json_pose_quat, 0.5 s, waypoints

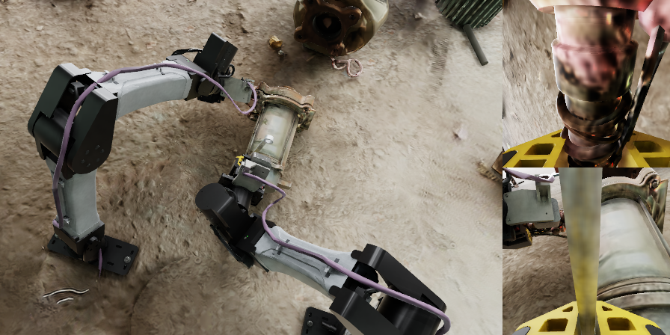R 281 27 133, 97 8 -24, 2 -98 -22, 8. L 502 176 89, 64 2 -77, -76 -6 -64, 27. Camera 0 -13 747, 40 4 -91, 30 -95 9
{"right": {"position": [0.281, 0.027, 0.133], "rotation": [0.092, -0.786, 0.057, -0.608], "gripper": 0.008}, "left": {"position": [0.502, 0.176, 0.089], "rotation": [0.242, -0.688, 0.641, -0.241], "gripper": 0.027}}

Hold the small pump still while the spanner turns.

{"right": {"position": [0.285, 0.022, 0.133], "rotation": [0.159, -0.777, 0.099, -0.601], "gripper": 0.000}, "left": {"position": [0.502, 0.176, 0.090], "rotation": [0.241, -0.688, 0.641, -0.240], "gripper": 0.000}}
